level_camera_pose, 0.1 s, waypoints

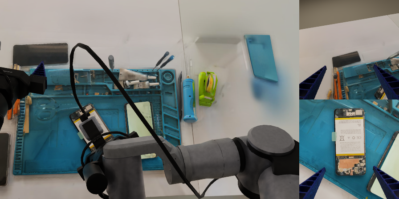R -41 822 98, -22 92 31, 82 1 57, 103. L -232 642 271, 10 57 82, 99 3 -14, 103. Camera 861, 9 96 28, 100 -10 0
R490706274478592531582501557103 L442660318510557582599503486103

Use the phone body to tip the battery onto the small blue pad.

R490708275479593531583500555088
